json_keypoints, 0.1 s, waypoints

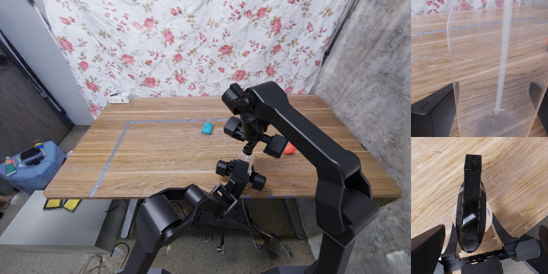R 377 -128 219, 30 -27 -91, -62 -78 2, 76. L 400 -121 67, 87 -43 -24, -44 -90 0, 53. Camera 10 33 644, 69 1 -72, -1 -100 -2
{"right": {"points": [340.4, -96.0, 328.9, 406.5, -91.0, 218.0, 346.7, -165.8, 220.3]}, "left": {"points": [295.8, -69.3, 95.7, 384.3, -153.6, 67.1, 416.6, -88.2, 67.4]}}

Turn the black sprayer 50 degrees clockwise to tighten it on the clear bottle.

{"right": {"points": [329.8, -96.4, 345.2, 398.9, -89.0, 236.3, 344.4, -167.5, 238.3]}, "left": {"points": [313.4, -59.4, 95.3, 409.2, -127.9, 66.8, 424.3, -99.1, 67.0]}}
